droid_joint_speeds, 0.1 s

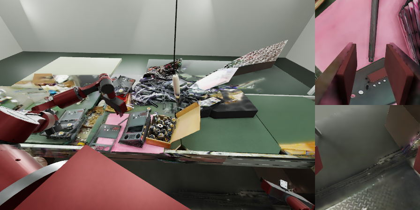R joints 110 -78 -86 -77 18 54 -9, 613 -408 -84, 70 3 -71, 2 -100 -2, 92. L joints -115 -44 122 -110 -49 97 -29, 517 552 84, 13 0 -99, -13 -99 -1, 27. Torso joints 553. Base. Head 28 40. Camera 83 30 704, 67 36 -65, 48 -88 1

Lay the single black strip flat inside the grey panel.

[0.00, 0.00, 0.00, 0.00, 0.00, 0.00, 0.00, 0.01, -0.02, -0.03, 0.04, 0.12, -0.03, -0.04, 0.14, 0.72, 0.000, 0.000, 0.000, 0.00, 0.00, 0.00]
